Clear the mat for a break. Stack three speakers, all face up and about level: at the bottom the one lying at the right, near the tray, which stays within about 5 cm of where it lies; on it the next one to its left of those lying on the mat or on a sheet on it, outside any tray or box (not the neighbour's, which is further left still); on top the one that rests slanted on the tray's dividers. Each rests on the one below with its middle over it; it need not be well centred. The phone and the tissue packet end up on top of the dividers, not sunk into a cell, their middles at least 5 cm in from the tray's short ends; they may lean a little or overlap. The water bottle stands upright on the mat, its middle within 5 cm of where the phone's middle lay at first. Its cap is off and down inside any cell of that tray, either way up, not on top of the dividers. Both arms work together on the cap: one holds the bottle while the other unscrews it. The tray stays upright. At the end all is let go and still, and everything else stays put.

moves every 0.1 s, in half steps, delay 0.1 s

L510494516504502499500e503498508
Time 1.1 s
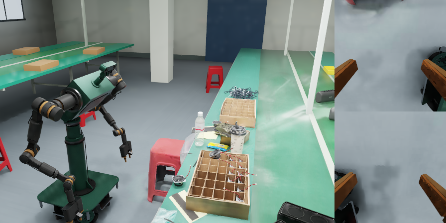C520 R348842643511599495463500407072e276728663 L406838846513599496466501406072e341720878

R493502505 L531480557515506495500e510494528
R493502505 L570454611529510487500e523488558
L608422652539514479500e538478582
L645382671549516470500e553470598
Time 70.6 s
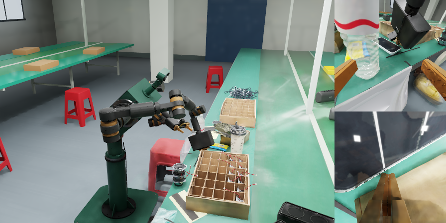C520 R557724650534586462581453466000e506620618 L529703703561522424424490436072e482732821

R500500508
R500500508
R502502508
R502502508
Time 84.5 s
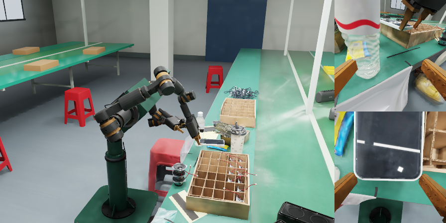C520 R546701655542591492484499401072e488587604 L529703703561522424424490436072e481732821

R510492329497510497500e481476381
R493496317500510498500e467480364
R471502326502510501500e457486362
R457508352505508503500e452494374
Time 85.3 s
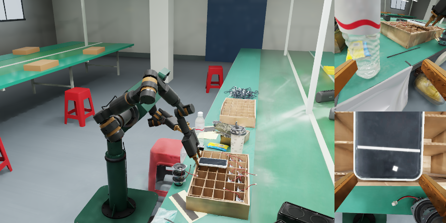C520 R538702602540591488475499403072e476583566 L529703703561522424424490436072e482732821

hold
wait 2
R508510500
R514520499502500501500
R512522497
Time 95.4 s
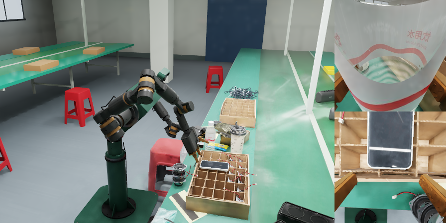C520 R538698602541591489475500403072e474582563 L562699658574509433433500426061e516725776

hold
hold
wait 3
R504500499500502500500e503500503
R515498492498510500500e509500510
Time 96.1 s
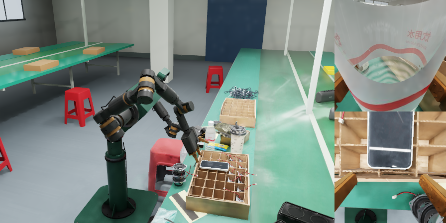C520 R538698602540591490474500403072e474582564 L562699658574508433433500426061e516725777

R529494485496518501500e515502521
R541488484496526499500e522504530
R550484486496534499500e528506539
R555480491496538499500e532508546
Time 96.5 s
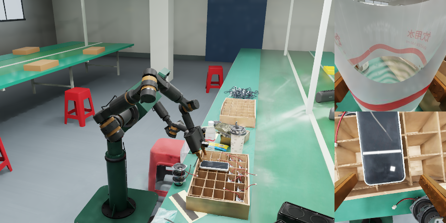C520 R545695598538590480458497409072e477582569 L562699658574508433433500426061e516725777

R557474498498542499500e536510553
R557470513502546500500e535512557
R552468528504546499500e536516563
R546466546508546498500e535518568
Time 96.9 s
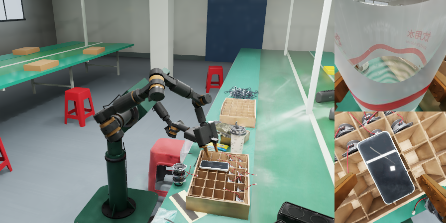C520 R558688600528590467427498432072e485585582 L562699658574508433433500426061e516725777

R538464565513546501500e532520571
R532464583515542503500e530524573
R526462599519540502500e526524574
R514462610521536503500e521524571
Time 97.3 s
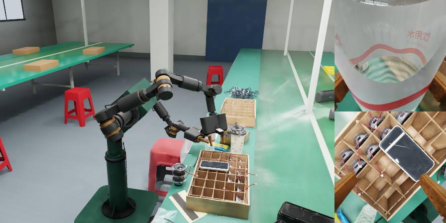C520 R564681614517594469409502458072e491589595 L562699658574508433433499426061e516725777

R507460615522530505500e517526568
R500460617524526506500e514526565
R494462613524520506500e510524557
R490464603522516507500e506522552
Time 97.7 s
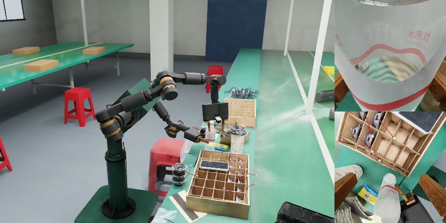C520 R564671642506599486402503482072e494594611 L562699658574508433433499426061e516725777

R487466590518514506500e505520546
R487472573515508504500e503516536
R488478554512504505500e500512527
R495488530505504503500e502510518
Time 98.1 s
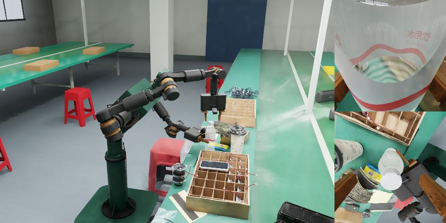C520 R561665658501600498401501489072e495597618 L562699658574508433433499426061e516725777

R499498513e499502504
hold
hold
hold
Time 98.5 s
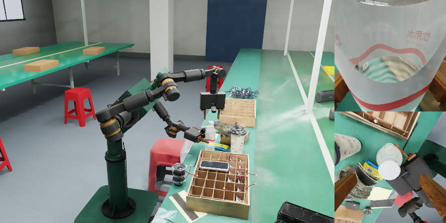C520 R561664660500600499400500491072e495599620 L562699658574508433433499426061e516725777

hold
R500512500502500500493
R500524500502500500493
R499526496500500500485
R500516498500498500485
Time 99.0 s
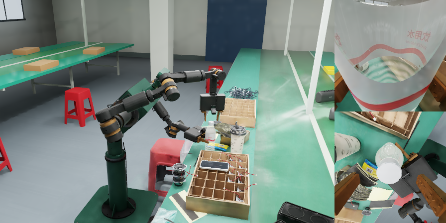C520 R561668660500600500400500490062e495598619 L562699658574508433433499426060e516725777

R500514498500500500493
R500520500
R500514498
R500508498
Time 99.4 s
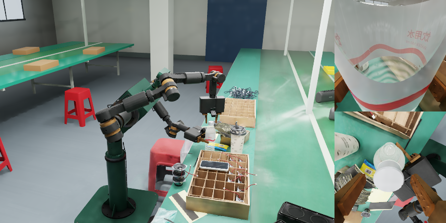C520 R560671660500600500400500490051e496598617 L562699658574508433433499426060e516725777

R500510500
R500506500500500502493
R500502500500500502493
R500500502500500500485
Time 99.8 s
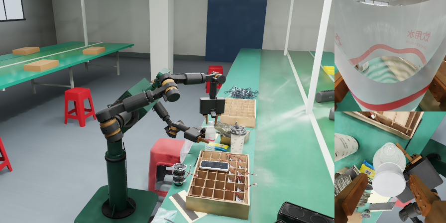C520 R561672660500600500400500491046e496598617 L562699658574508433433499426060e516725777

R500500500500498500485
R500500500500498500485
R500500500500500500487
R500500500500500500488
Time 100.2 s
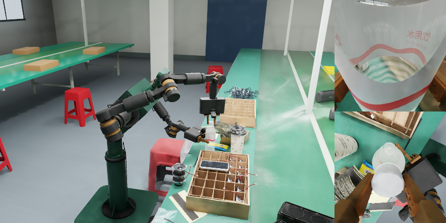C520 R560672660500600500400500491031e496599617 L562699658574508433433499426060e516725777

R500500500500500500493
R500500500500500500493
R500500500500460500493
R500500500500420500490
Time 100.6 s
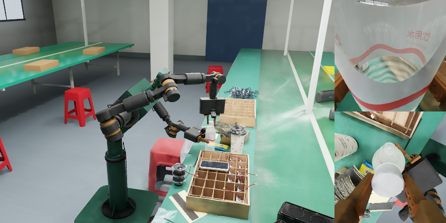C520 R560672660500600500403500478031e496599617 L563699658574508433433499426060e516725777

R500502500500410500490
R500502500500412500490
R500500500500414500490
R500500500500414500490
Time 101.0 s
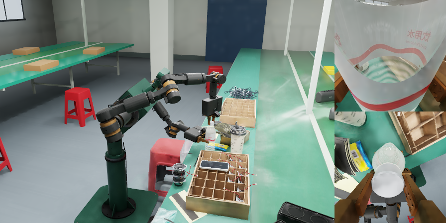C520 R560672660500600500441499419031e497600616 L563699658574508433433499426060e516725777

R500500502500438500490
R500498502500462500490
R500498500500464500490
R500498500500464500490
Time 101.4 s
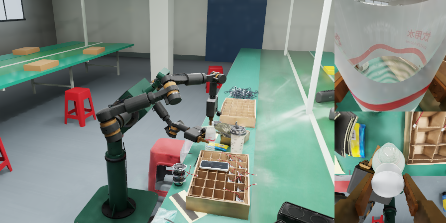C520 R560672660500600499478499403031e498600615 L563699658574508433433499426060e516725777

R500498500500464500490
R500498500500464500490
R500498500500466500490
R500498500500466500490
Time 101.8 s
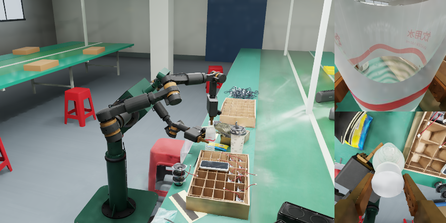C520 R560671660500600499506499400031e498601615 L563699658574508433433499426060e516725777

R500498500500464502490
R500498500500464502490
R500498502502464500490
R500498500502464500490
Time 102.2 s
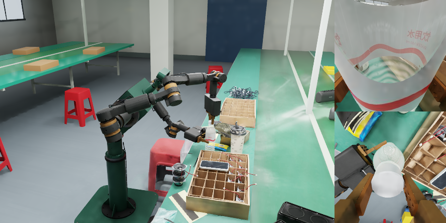C520 R560671660500600499534500406031e499601614 L563699658574508433433499426060e516725777

R500498500500466500490
R500498500500466500490
R500498500500464500490
R500496500500464500490
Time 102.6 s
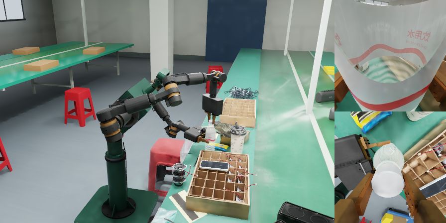C520 R560670660500600500559500419031e499601614 L563699658574508433433499426060e516725777

R500498502500446500490
R500500500500428500490e497498505
R500500500500424500490e495496505
R501502498500426500490
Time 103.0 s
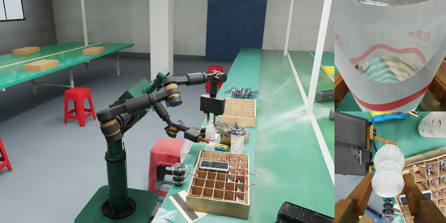C520 R560670660499600500587501452031e499601614 L563699658574508433433499426060e516725777

R500490500500460500490
R500476502500494500490
R502472501
R500472502
